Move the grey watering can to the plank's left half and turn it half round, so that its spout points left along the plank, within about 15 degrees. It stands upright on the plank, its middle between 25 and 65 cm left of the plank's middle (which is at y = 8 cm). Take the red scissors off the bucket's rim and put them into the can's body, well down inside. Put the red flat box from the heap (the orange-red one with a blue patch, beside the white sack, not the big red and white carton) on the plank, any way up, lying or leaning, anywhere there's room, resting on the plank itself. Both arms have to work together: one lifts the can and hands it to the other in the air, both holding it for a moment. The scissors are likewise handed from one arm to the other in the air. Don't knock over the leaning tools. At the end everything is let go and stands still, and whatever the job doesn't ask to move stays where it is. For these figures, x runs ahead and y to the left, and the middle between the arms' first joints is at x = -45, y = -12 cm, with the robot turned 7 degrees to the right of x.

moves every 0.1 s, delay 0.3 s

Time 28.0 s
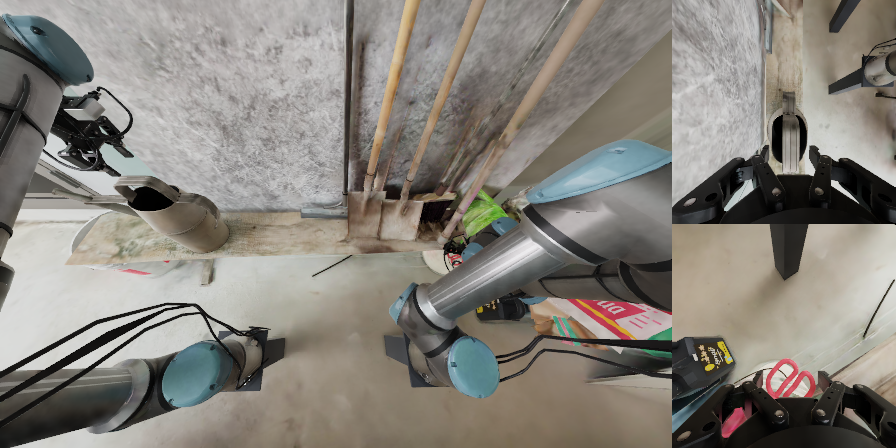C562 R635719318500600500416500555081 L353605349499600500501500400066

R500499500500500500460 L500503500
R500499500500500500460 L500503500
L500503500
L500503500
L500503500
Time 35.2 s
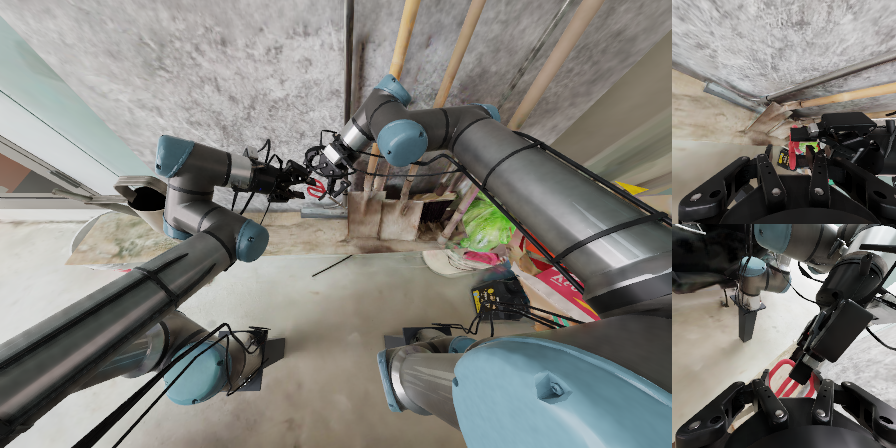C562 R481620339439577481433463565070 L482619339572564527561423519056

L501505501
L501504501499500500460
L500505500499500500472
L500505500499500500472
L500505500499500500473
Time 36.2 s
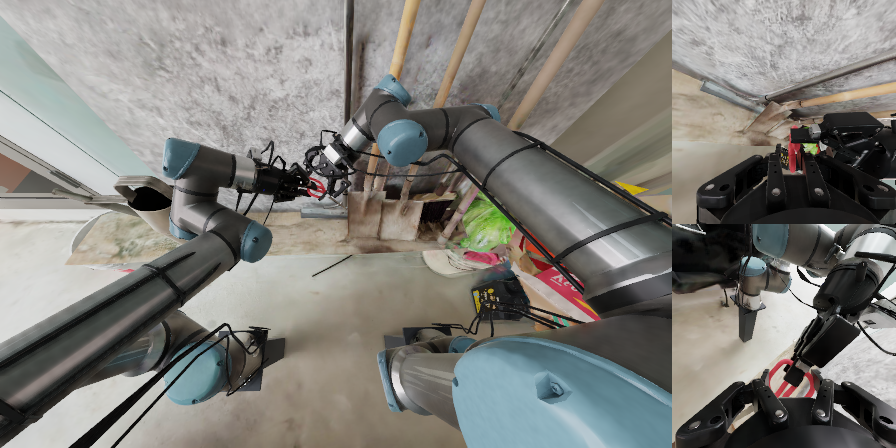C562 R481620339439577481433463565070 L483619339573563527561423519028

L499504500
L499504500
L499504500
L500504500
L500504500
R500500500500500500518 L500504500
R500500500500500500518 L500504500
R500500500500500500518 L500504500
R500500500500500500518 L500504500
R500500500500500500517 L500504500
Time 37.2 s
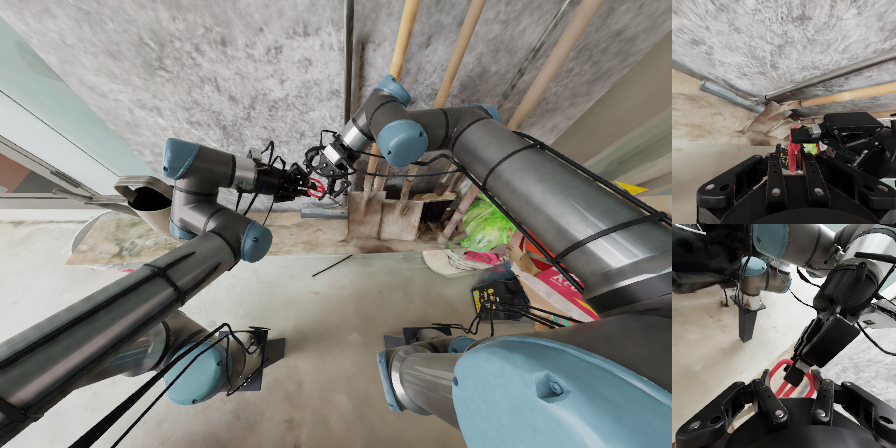C562 R481621339439577481433463565070 L483619339573563527561423519028

L500503500
L500502500
hold
hold
hold
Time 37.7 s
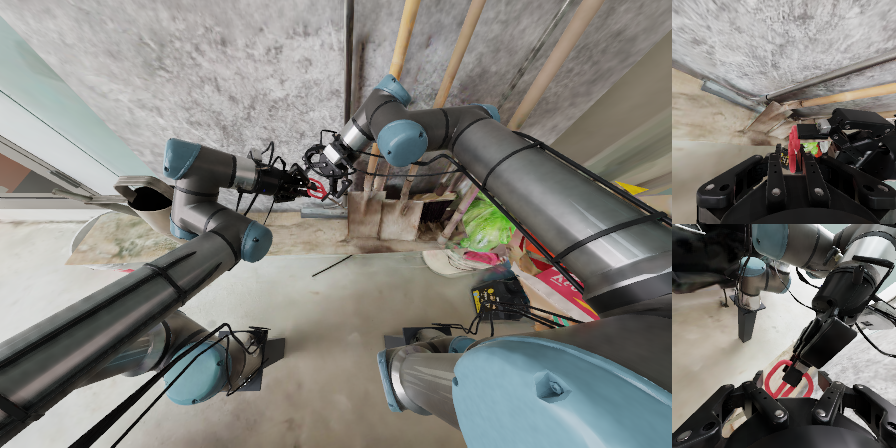C562 R481620340439577481433463565087 L483620339572564526561423519028

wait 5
R506492502
R512484504
R528468508
R543455511501500499500
R566458505504498493500 L492497497
R585465498508496488500 L484493493
R601478488511494482500 L465486483
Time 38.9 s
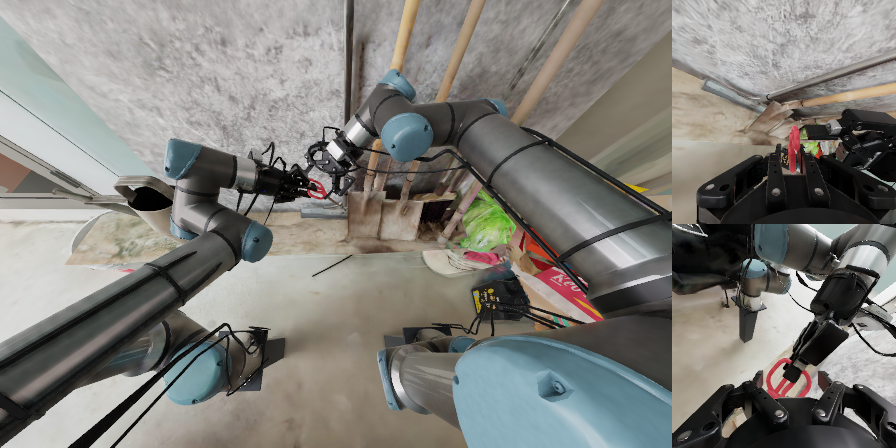C562 R485616341439577481433463565087 L483620339572564526561423519028

R610490480514492477500 L448478475
R616498475515491475500 L431473467
R618504472516490473500 L420469462501500501490
R620506472516490473500 L411469461502500504490
R620508472516489474500 L405470461504499506490
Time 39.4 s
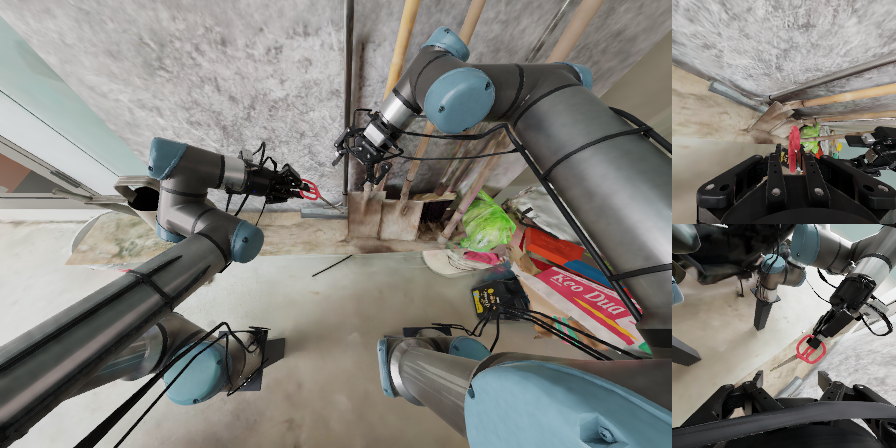C562 R512608338453587486424468557087 L474617336572564526561423519028

R620509474515487476500 L401473464506499510490
R620510475514486478500 L398477467508499514490
R620511477512484480500 L395482471510499518490
R620512478510482482500 L393486475511500522490
R620514481508480485500 L391490479512500525490
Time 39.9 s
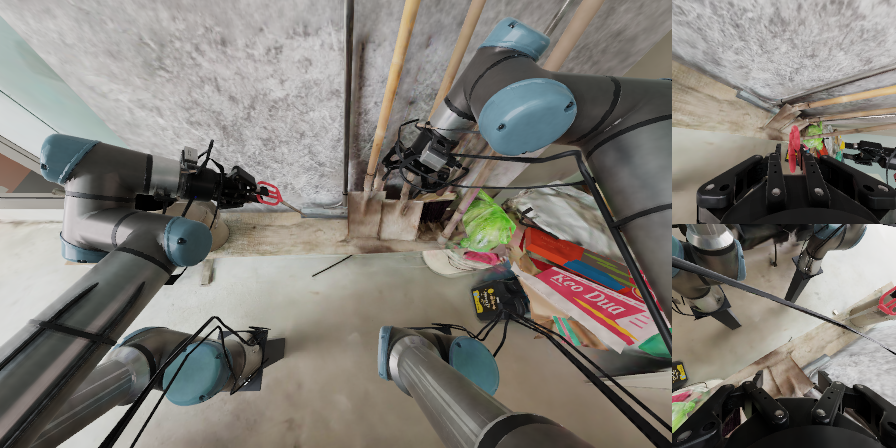C562 R544610331477597497413481545087 L449610326569567528565426518028

R620515482507478487500 L390493481513500528490
R620517484505476490500 L389495483514499529490
R620518486503474493500 L389496484515499531490
R620520488501472495500 L389497485515499531490
R620520489499471496500 L388497486516499532490
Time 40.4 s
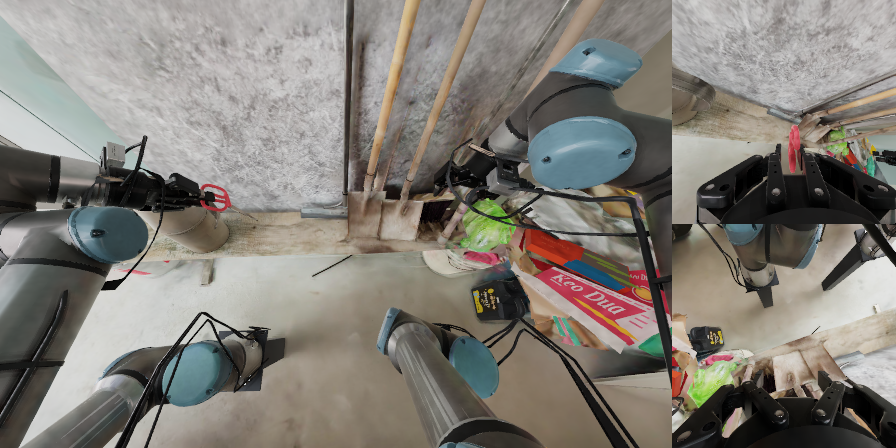C562 R584614324495600505403494523087 L413606320550578538582443509028

R620522490498470497500 L388496486516499532490
R620522490498469498500 L388496487516499532490
R620521491498469498500 L393497488514499530490
R620521491498469499500 L397499488513499529490
R620523492498469499500 L414500490511499524490
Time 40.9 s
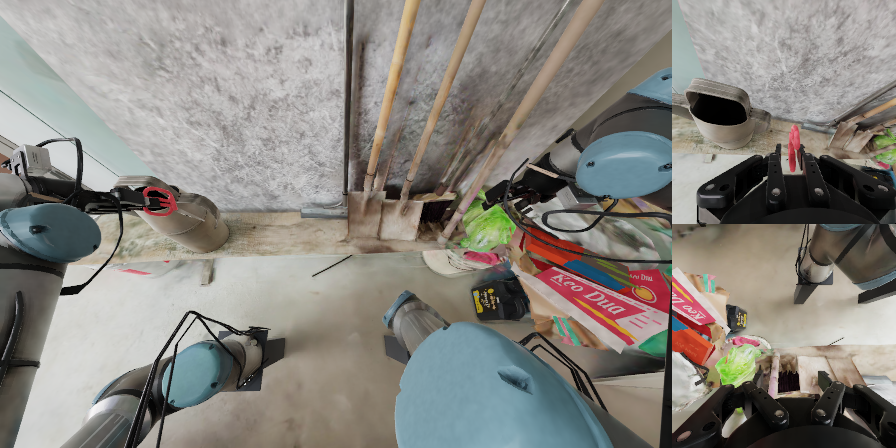C562 R619620321498600504400499494087 L380605317523582553596471502028

R620524492498470500500 L428500491509499520490
R619529493497471501500 L451500493506499514490
R618532494496472502500 L470501495504499509490
R616539496495475504500 L483501497502500505490
R614544498493477506500 L492501498
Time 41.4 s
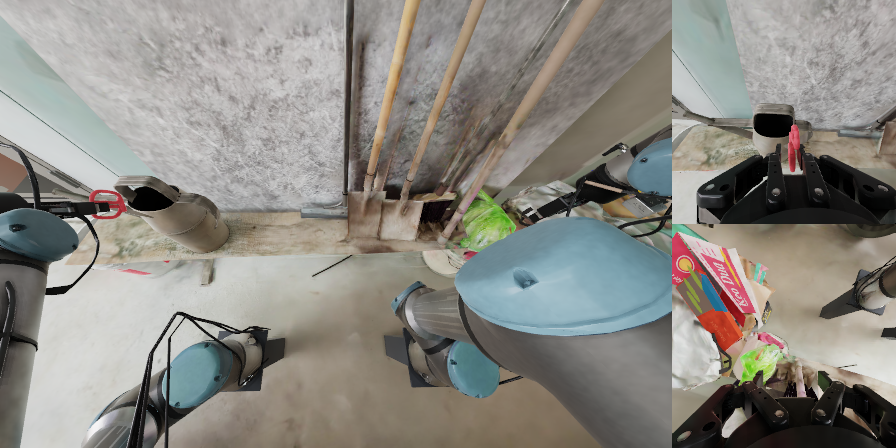C562 R655626319498600502407499463087 L353604314502578563600497501028

R610552500491480509500 L496501499
R607558502490482512500 L498501500
R601566504488486515500
R597572506487488516500
R590573507486491517500
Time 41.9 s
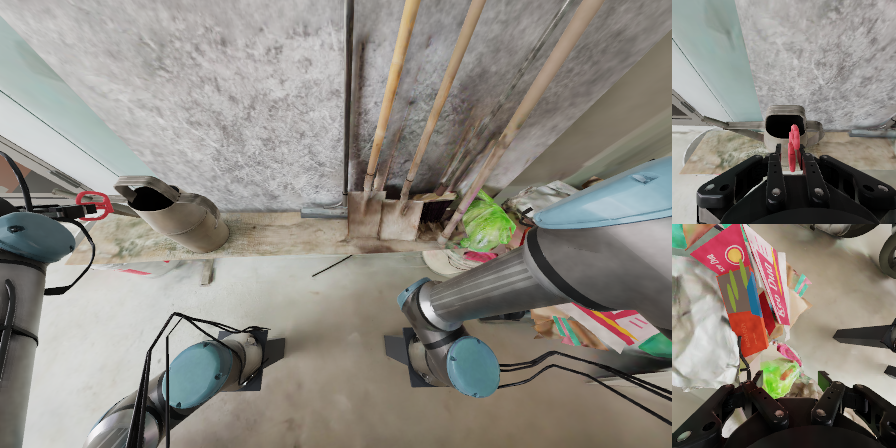C562 R686637318494600495418492443087 L349604314498577564600501501028

R584573507486492517500
R568562506488494514500
R555551505490495512500
R536535503493497508500
R522523501496498505500
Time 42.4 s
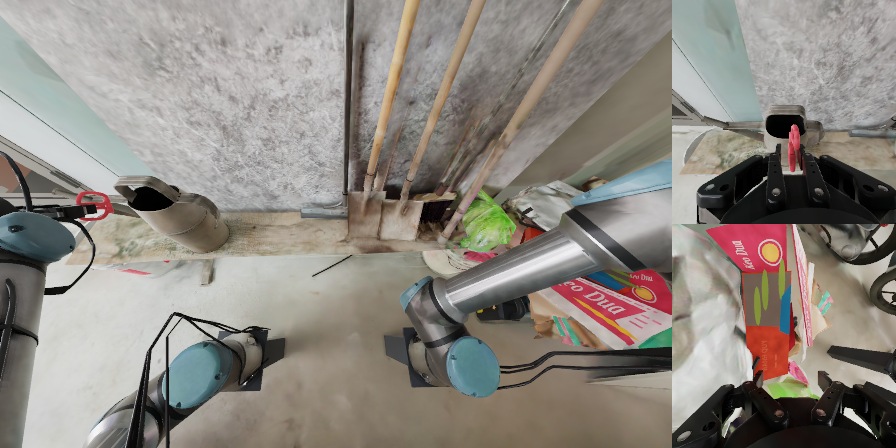C562 R717658320478595479430469436087 L349604314498577564600501501028

R512513500497499503500
R506507500
R503504500
R501502500
hold
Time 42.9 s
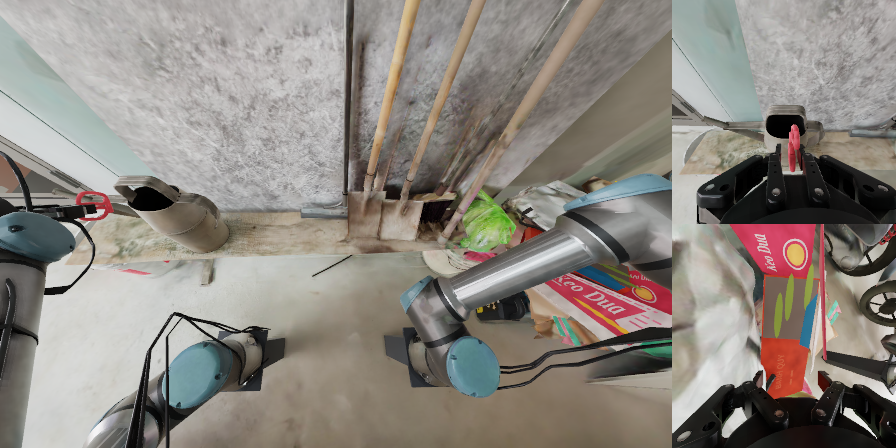C562 R726667320472592473434461436087 L349604314498577564600501501028

hold
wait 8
R500511500 L500506508502500499490
R499521501 L500512516504500499490
R499535502 L499524535509500499490
R497545502 L498534551514501499490
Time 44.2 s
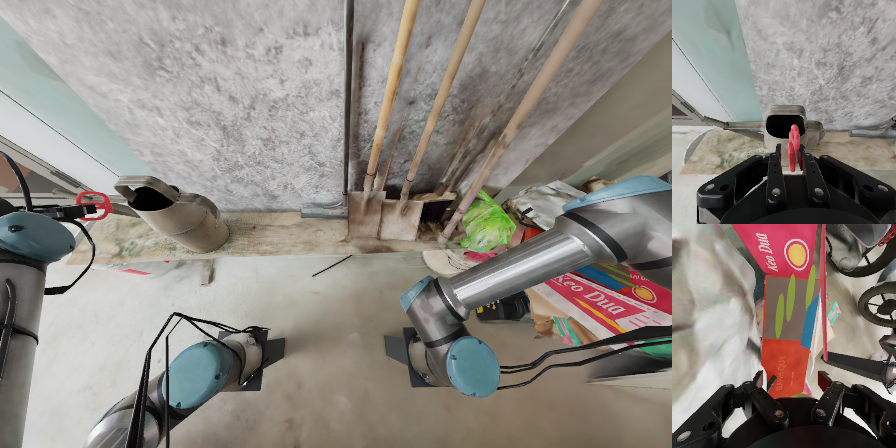C562 R726667320471592472434460436087 L349604314498577564600501501028

R498545502 L498544559514501500490
R498542501 L499551561513501500490
R498537501 L500556558509501500490
R499533500 L500560554506500500490
R499524500 L500558547502500500490
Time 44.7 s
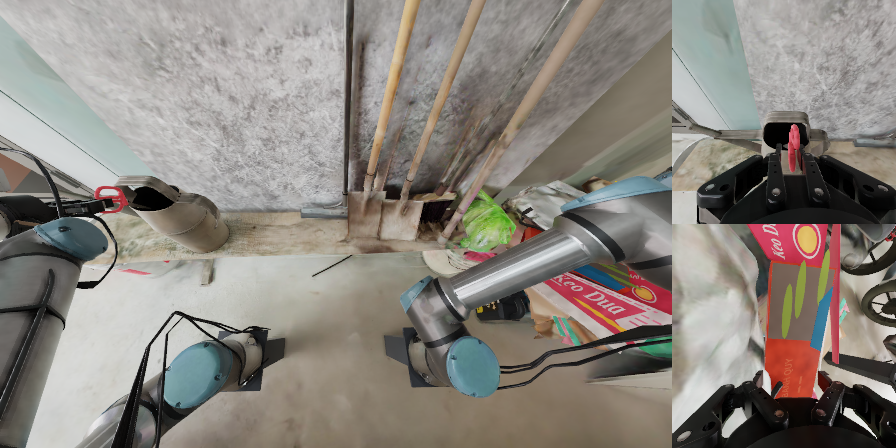C562 R726678321472592472434460436087 L349613326499569572600500501028

R499516500 L500556541499500500490
R495508496 L501548533496500500490
R490503492 L501541526494500500490
R486500488 L500535520491500499490
R484496485 L500530517489500499490
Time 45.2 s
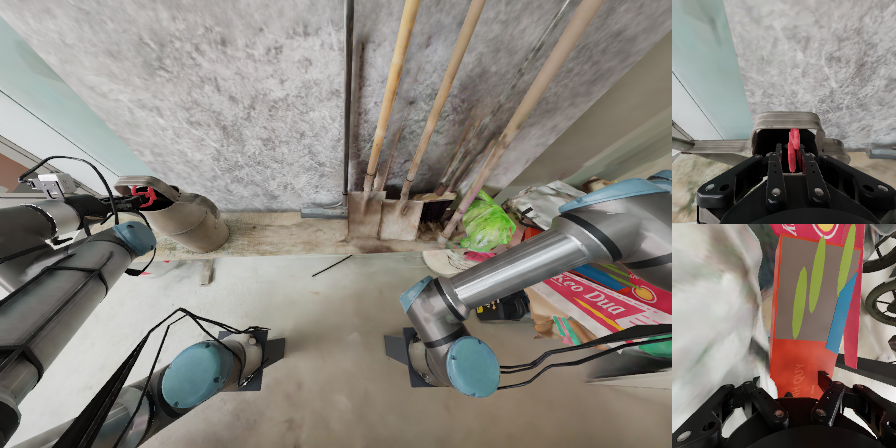C562 R725686321472592472434460436087 L349630341500567575600500501028

R483494483 L500528515487500500490
R482494482 L500528514486500500490
R487494486 L500527513485500500490
R491495490 L500526513486500500490
R500495498 L500519510489500500490
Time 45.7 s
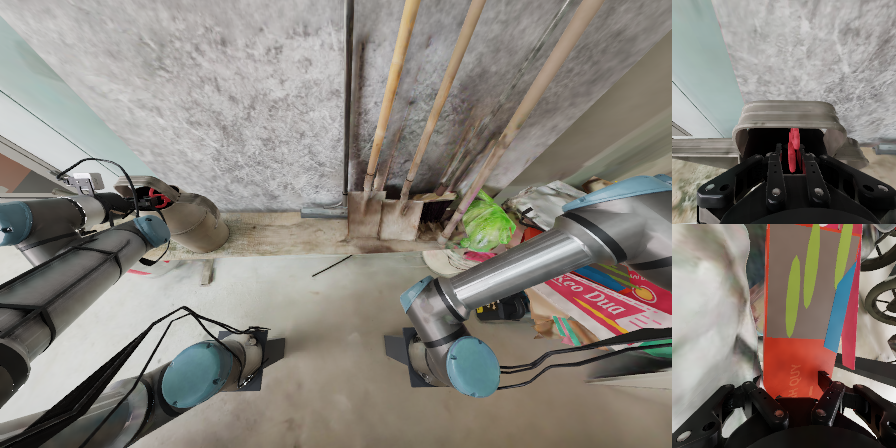C562 R721687317471592472434460436087 L349640346500574567600500501028

R506496504 L500513507493500500490
R509489507 L500507504496500500514
R510482508 L500503502498500500511
R507468506 L500501502499500500511
R505454504 L500501501499500500511
